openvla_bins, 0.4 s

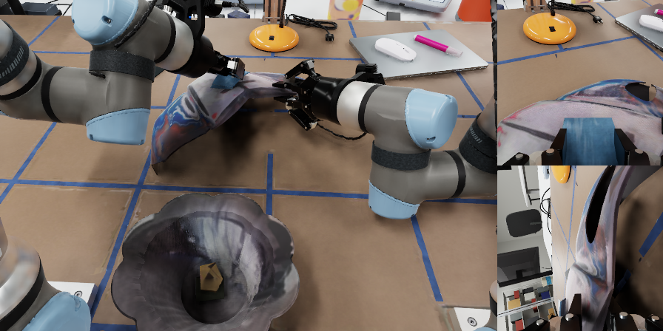R 63 -151 677, -61 -28 74, 14 88 45, 22. L -36 -190 677, 46 -2 89, 86 27 -44, 45. Camera 481, -1 -68 -73

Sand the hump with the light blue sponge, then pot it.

128 128 128 128 128 128 1 122 124 135 123 129 125 13
